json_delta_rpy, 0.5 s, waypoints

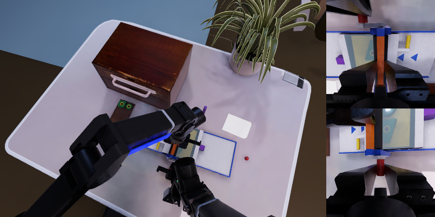R 290 -36 99, 40 35 -85, -1 -92 -38, 14. L 381 -11 95, -1 0 -100, 1 100 0, 13. Camera 225 -25 803, 36 14 -92, 32 -95 -2

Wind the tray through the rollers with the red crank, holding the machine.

{"right": {"position": {"x": 1.1, "y": 40.6, "z": 18.4}, "rotation": {"roll": 2.1, "pitch": -0.4, "yaw": 1.6}, "grip": 0.00}, "left": {"position": {"x": -11.3, "y": 9.5, "z": -21.3}, "rotation": {"roll": 2.0, "pitch": 2.7, "yaw": -0.1}, "grip": 0.00}}
